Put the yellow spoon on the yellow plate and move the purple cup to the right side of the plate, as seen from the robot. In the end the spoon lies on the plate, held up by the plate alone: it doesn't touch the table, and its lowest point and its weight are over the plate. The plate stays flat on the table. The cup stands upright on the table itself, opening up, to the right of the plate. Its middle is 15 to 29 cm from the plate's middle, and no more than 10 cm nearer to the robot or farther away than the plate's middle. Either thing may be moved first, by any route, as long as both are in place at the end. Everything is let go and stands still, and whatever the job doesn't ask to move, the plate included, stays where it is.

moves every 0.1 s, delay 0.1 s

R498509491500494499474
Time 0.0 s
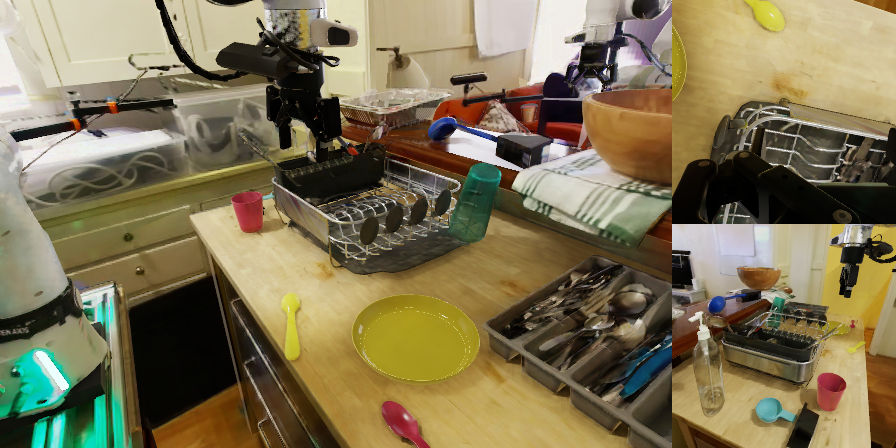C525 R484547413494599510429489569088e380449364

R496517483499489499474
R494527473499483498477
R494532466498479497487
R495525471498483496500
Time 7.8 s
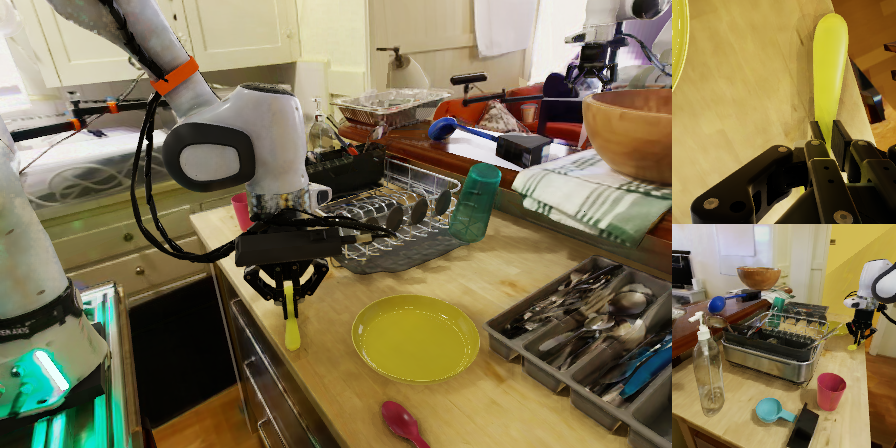C525 R476600382497600499401497486014e400450370

R497477496501502497490
R495489494500502498490
R494496494
R494497494
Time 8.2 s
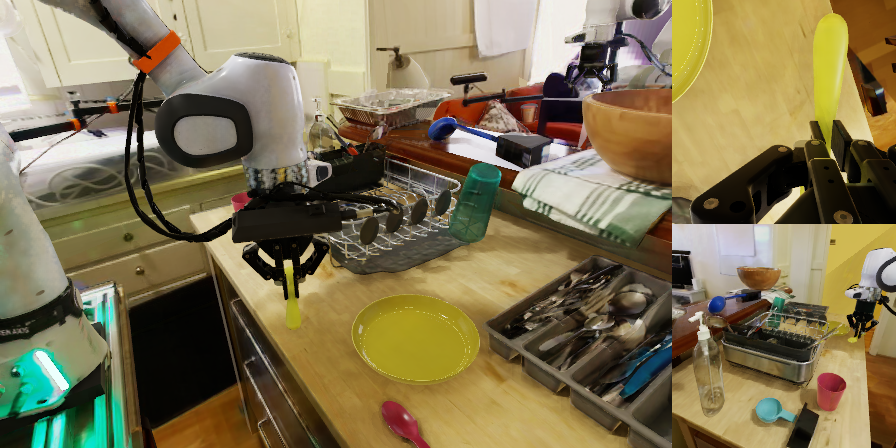C525 R477593382499600501401499486014e392449365

R496496495
R498496498
R499496500
R500498501
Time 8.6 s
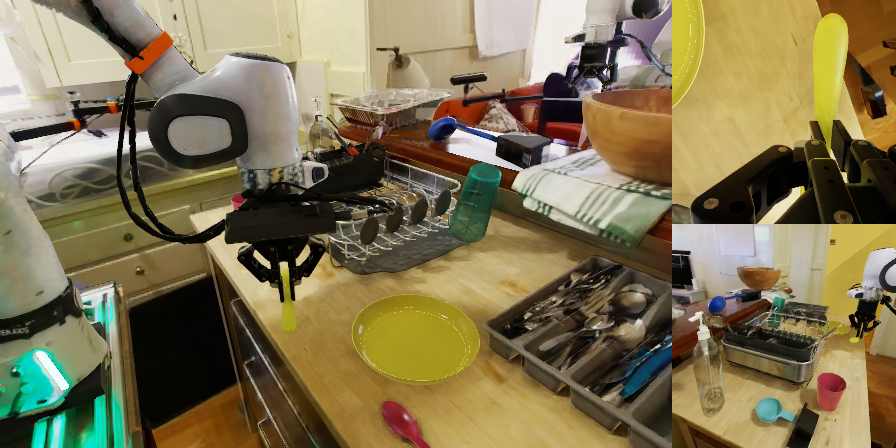C525 R476592381499600500401499488014e391449364

hold
hold
hold
hold
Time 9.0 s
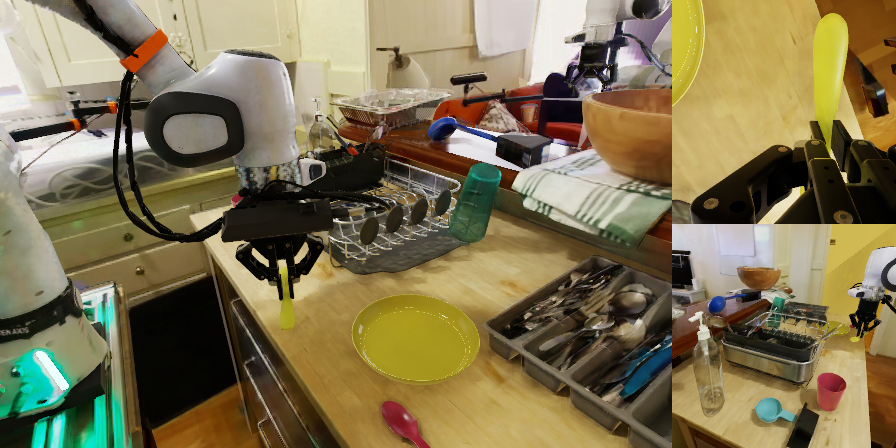C525 R476592381500600501401500488013e389449363

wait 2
R501502500
R501502499
R501502499
R515501495499502500490
R530501492499504500490
R544500488499506500490
R552501486500508500490
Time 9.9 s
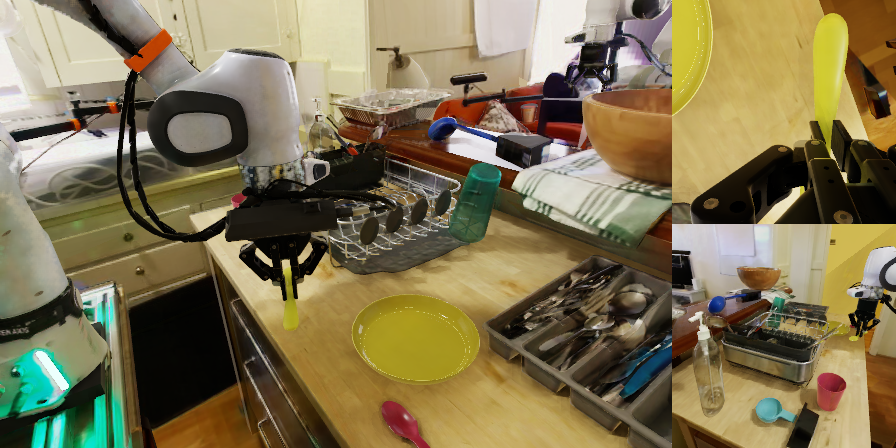C525 R479591380501600500401501489013e391449365

R555503485500507501490
R545504487500505501490
R545504487500504502490
R546503488500504502490
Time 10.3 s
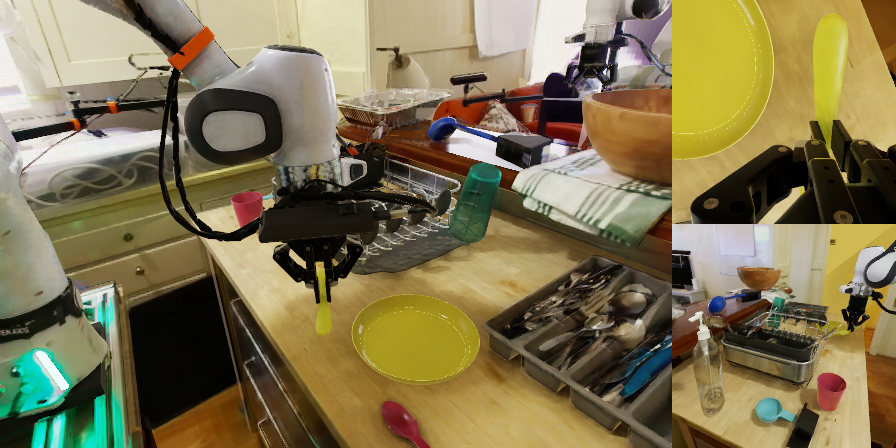C525 R492591376502600500400502498013e401451370

R550501487501505502490
R543500488501504502490
R544501487501504502490
R546501488501504502490
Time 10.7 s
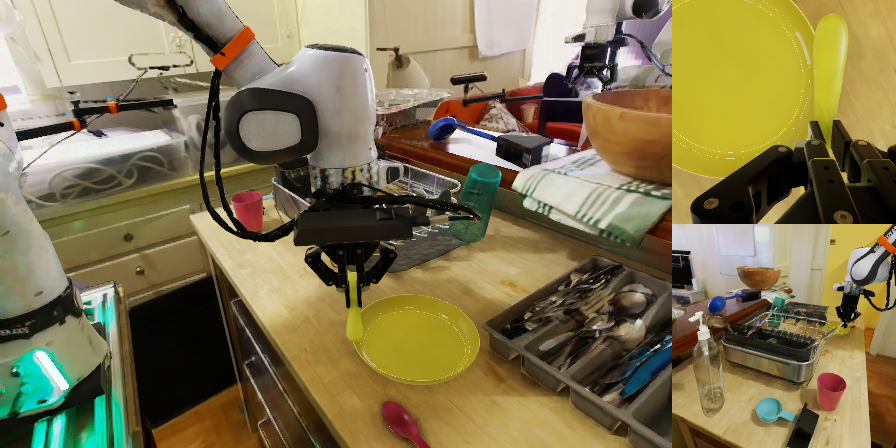C525 R503592373502600499400502504013e410453375

R550501488501505502490
R544501491501503502490
R539509493501502502490
R533515496501502501490
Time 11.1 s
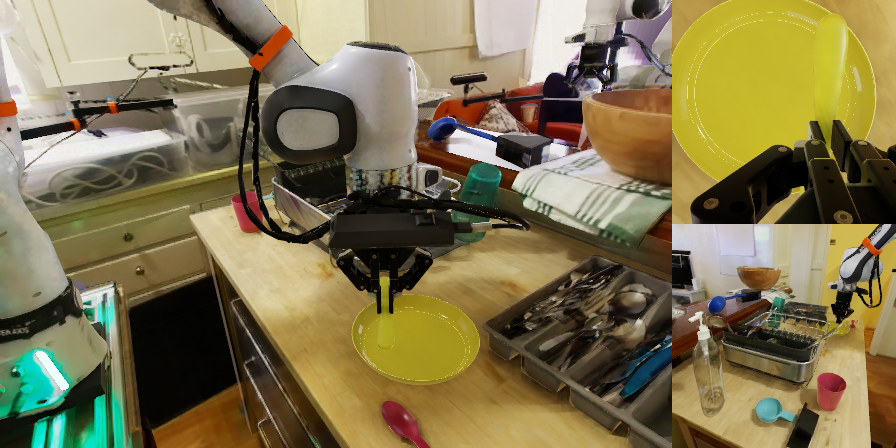C525 R514592369501600499401501510013e418457379

R528518498
R525517499502501501490
R523513500
R519511501
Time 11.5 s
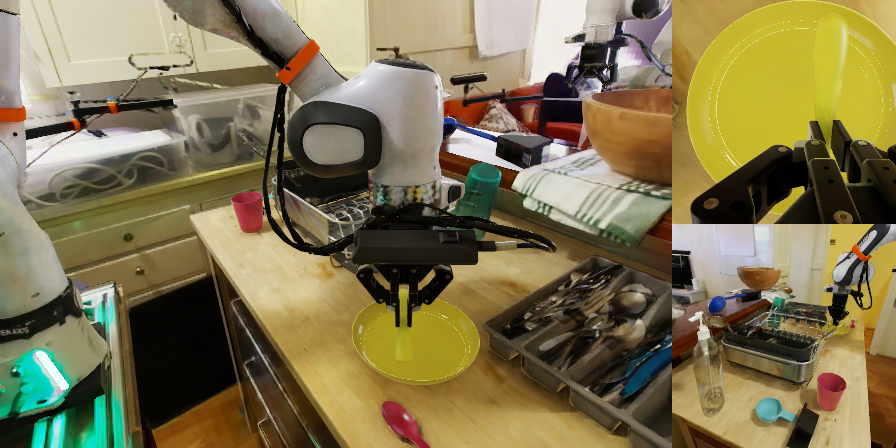C525 R520597367500600498401500513013e425462381

R514509503
R511508504
R510507504
R510507504
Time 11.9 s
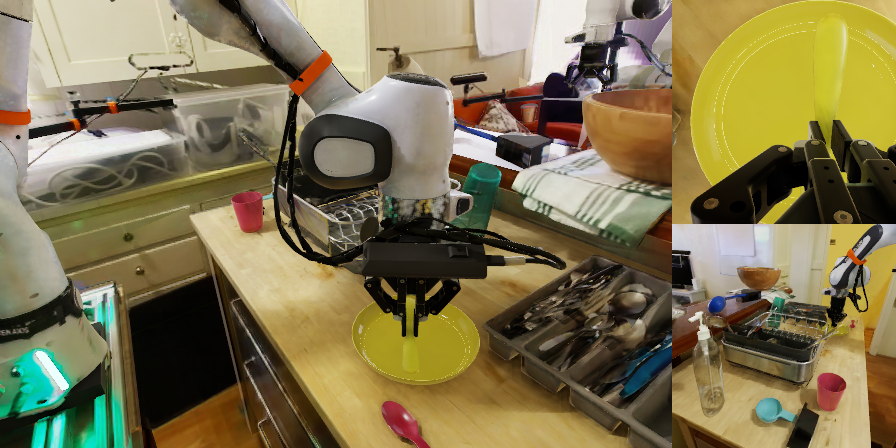C525 R522601366499600498401499514013e429464382

R510507503502498499490
R511505503502498498490
R511502503502499498490
R511500504502499498490
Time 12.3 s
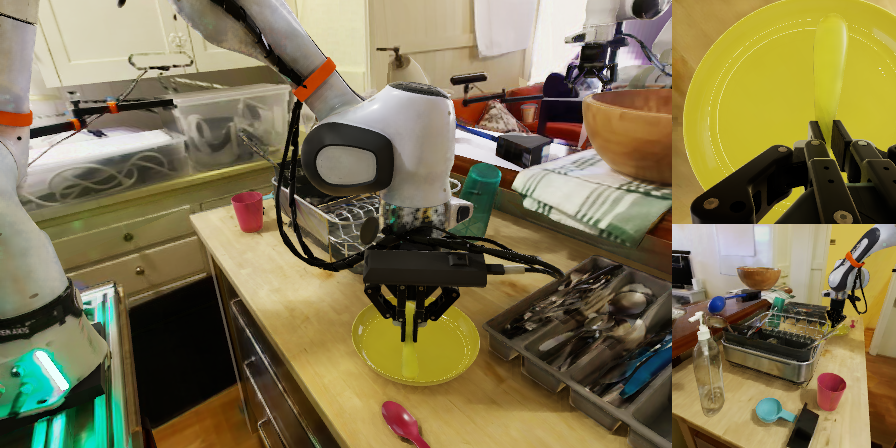C525 R522603366498600498401498514013e430466383

R511498504502499498490
R510497504502498498490
R510497504502498498490
R509498503
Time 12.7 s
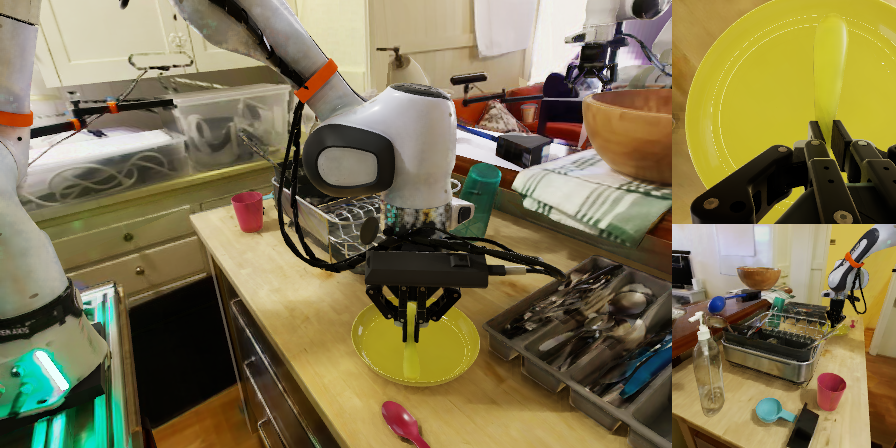C525 R523603367499600499401499514013e431466383

R506499501
R503500500
hold
hold
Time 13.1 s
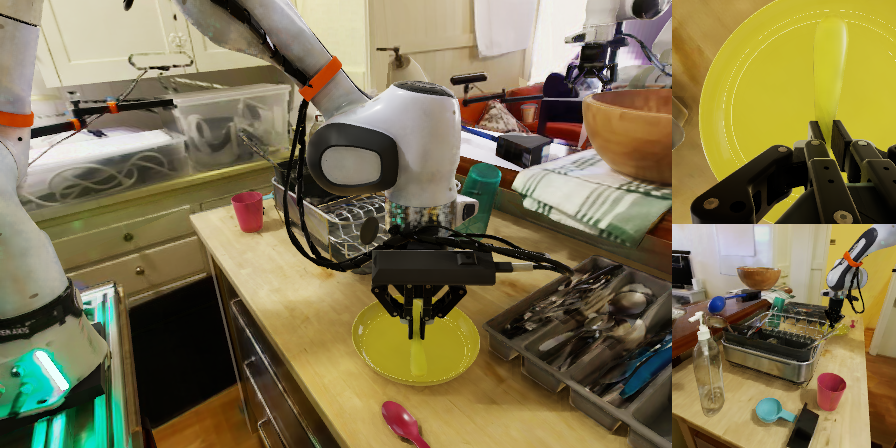C525 R525603367500600500401500512013e431466383

hold
hold
hold
R499499500500501500522
R499499500500501500522
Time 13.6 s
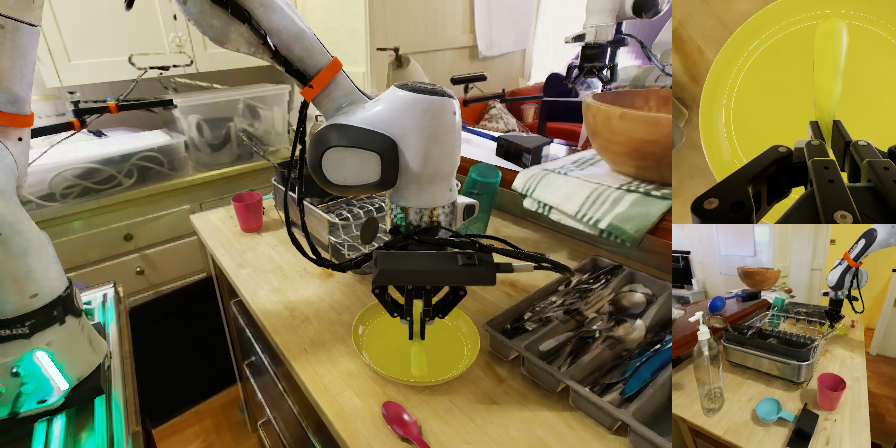C525 R525603367500600500401500512014e432467383

R499499500500501500521
R499499500500501500512
R495487502
R491474504501502499500
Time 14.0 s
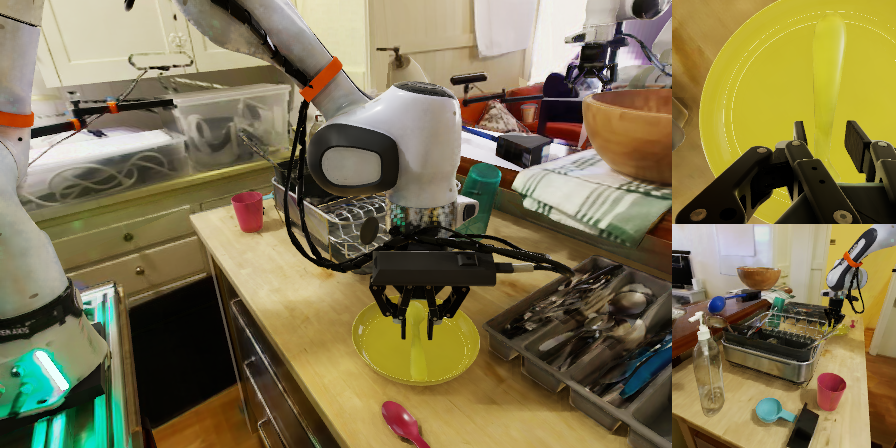C525 R525603367500600500401500512035e431466383

R479468510503504499500
R465465515505507498500
R450467519506508499500
R454475516504506499500
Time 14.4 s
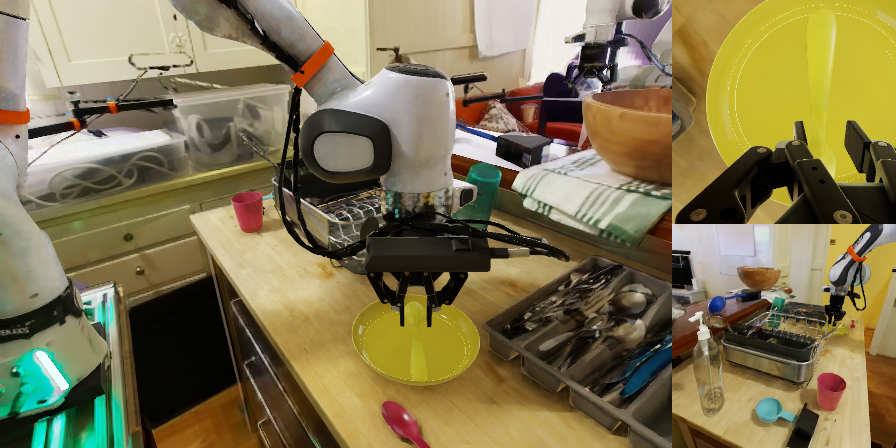C525 R523597369502600503401502516035e427463381

R452477517504506498500
R451479518504507498500
R447479520505508497500
R455483517504506498500
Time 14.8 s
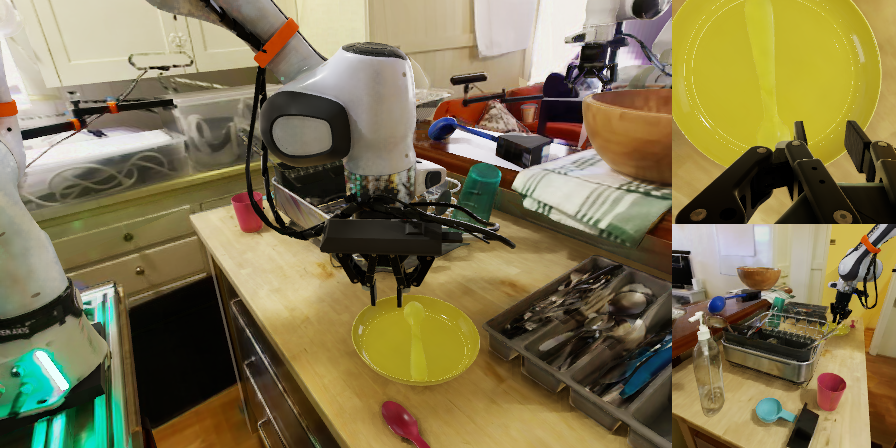C525 R513591374504600508403502523035e416456377

R454482519504506497500
R453482521504507497500
R449482525505508497500
R456486522504506497500
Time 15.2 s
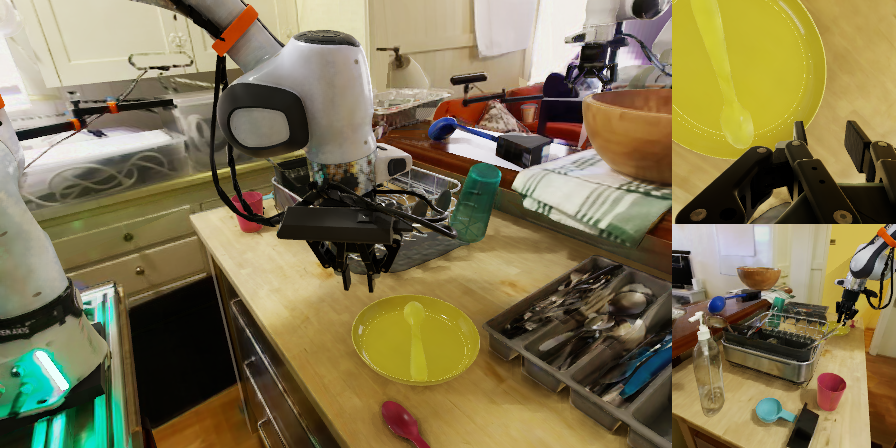C525 R503587378507599512405503530035e405452372

R456486526505506497540
R456486529506507496540
R453486533506508496540
R460489527505506497540
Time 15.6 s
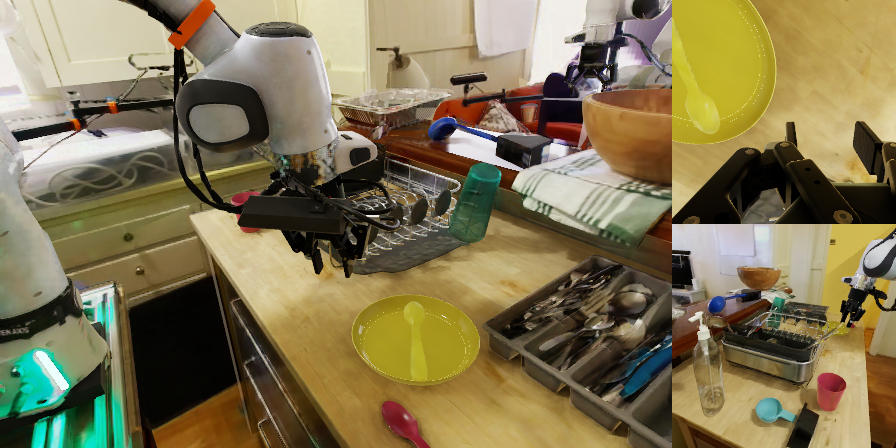C525 R494584385511598517407504537052e394449367

R459490529505506497531
R459490531505507497522
R457491536506508496512
R463493529505506497500
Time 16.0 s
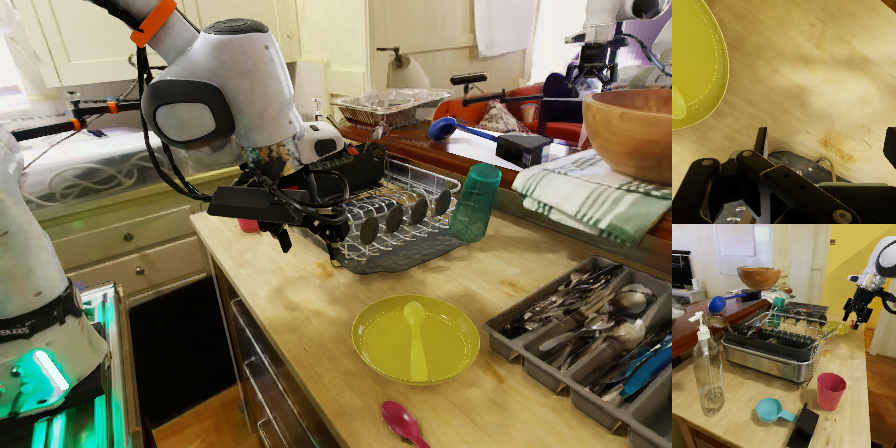C525 R485581393515597521410504544087e384449362

R463494531505506496500
R463495534506507496500
R461495540507508496500
R466497534506506497500
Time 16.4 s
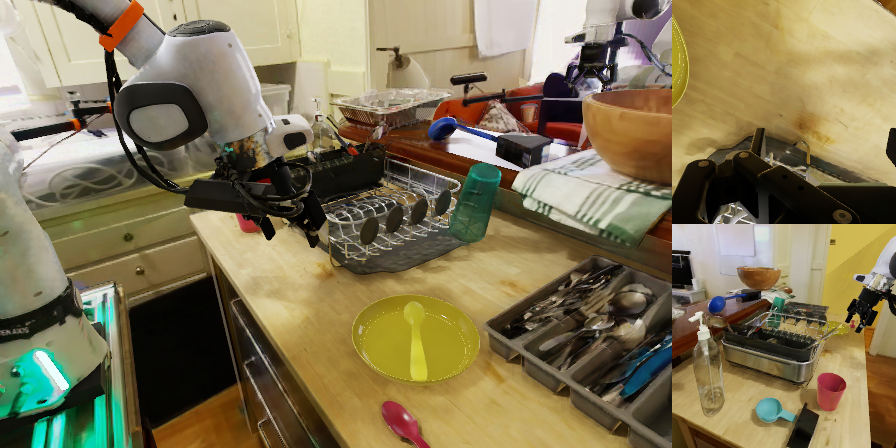C525 R477579401520595524414506550088e376449359

R466497536506506498500
R466498537507507498500
R464499543508508497500
R469500534506506498500
